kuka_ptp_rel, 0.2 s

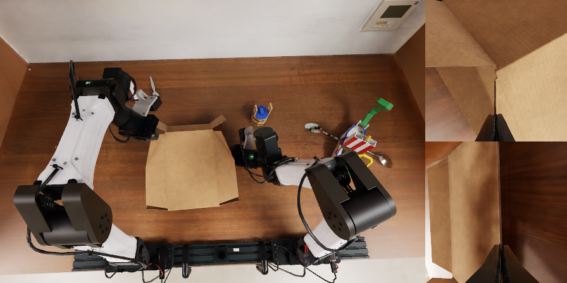R joints 21 106 35 27 -37 43, 316 -18 32, 31 77 -56, 4 -60 -80, 3. L joints -1 102 90 -77 20 17, 337 192 162, 0 -35 -94, -28 -90 34, 2. Camera 67 31 793, 36 -2 -93, -3 -100 0

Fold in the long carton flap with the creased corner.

R: PTP_REL {A1 -0.09, A2 0.09, A3 -0.04, A4 0.09, A5 -0.01, A6 -0.07}
R: GRIP(0.0)
L: PTP_REL {A1 0.22, A2 6.92, A3 10.98, A4 -4.21, A5 0.10, A6 0.21}
L: GRIP(0.0)
